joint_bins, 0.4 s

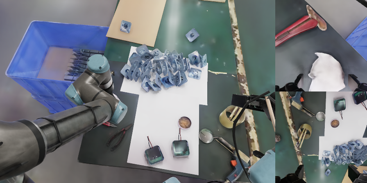R joints 44 -128 111 -95 -69 -41, 374 -314 434, 50 0 -87, -1 100 0, 87. L joints 64 -71 120 -139 -90 20, 501 160 20, 0 0 -100, 72 69 0, 88. Camera 126 -41 902, 44 7 -89, 15 -99 0

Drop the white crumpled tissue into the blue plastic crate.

128 128 128 128 128 128 254 128 129 129 126 128 128 255
